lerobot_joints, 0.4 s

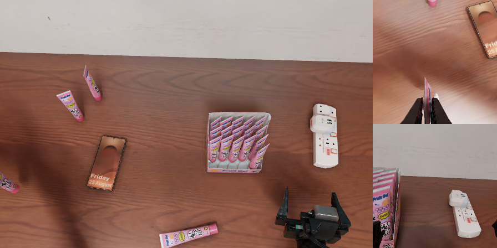R joints 4 1 1 -4 10 -7, 242 -267 196, 99 -12 -6, -11 -98 15, 96. L joints 57 97 83 -71 40 82, 264 471 201, 57 -27 -78, -43 -90 0, 6. Camera 75 -4 878, 44 2 -90, 4 -100 0
{"right_j1.pos": 4.2, "right_j2.pos": 1.0, "right_j3.pos": 1.5, "right_j4.pos": -4.0, "right_j5.pos": 10.4, "right_j6.pos": -7.3, "right_grip.pos": 100, "left_j1.pos": 56.8, "left_j2.pos": 96.8, "left_j3.pos": 82.7, "left_j4.pos": -70.9, "left_j5.pos": 39.5, "left_j6.pos": 81.7, "left_grip.pos": 6}

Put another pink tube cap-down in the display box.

{"right_j1.pos": 4.2, "right_j2.pos": 1.0, "right_j3.pos": 1.5, "right_j4.pos": -4.0, "right_j5.pos": 10.4, "right_j6.pos": -7.3, "right_grip.pos": 100, "left_j1.pos": 56.2, "left_j2.pos": 95.6, "left_j3.pos": 82.8, "left_j4.pos": -71.1, "left_j5.pos": 39.2, "left_j6.pos": 80.9, "left_grip.pos": 0}
